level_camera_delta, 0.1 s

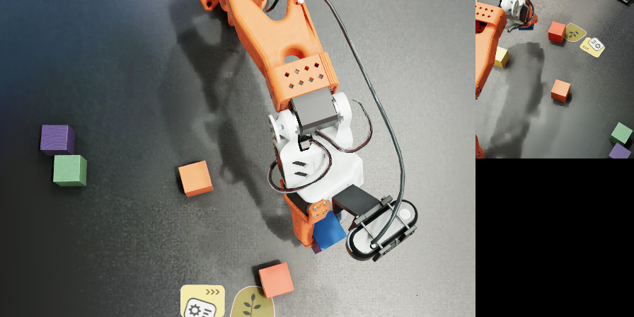R 71 632 69, 16 87 -47, 84 14 53, 28. Camera 707, -2 98 21, 100 2 0

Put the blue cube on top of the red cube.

R488501490500504500472
